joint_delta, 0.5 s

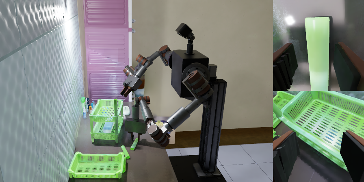R joints -33 94 41 -108 15 106 52, 427 28 297, 64 37 -68, 41 -91 -10, 45. L joints 40 73 -21 -101 -53 100 27, 361 205 29, 1 -1 -100, -93 37 -1, 37. Camera 528 1773 958, -10 -93 -34, -99 11 0

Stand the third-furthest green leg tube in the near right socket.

R500506499504499499502499 L502500501506501495504482
